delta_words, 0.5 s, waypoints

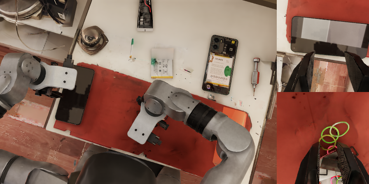R 27 916 94, -13 96 -24, -86 2 52, 21. L -190 860 179, 34 94 -5, -14 -1 -99, 40. Camera 932, 0 98 19, 100 0 0

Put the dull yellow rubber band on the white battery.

R right 2 up 26 away 6 tipaway 0 close 8 L close 1
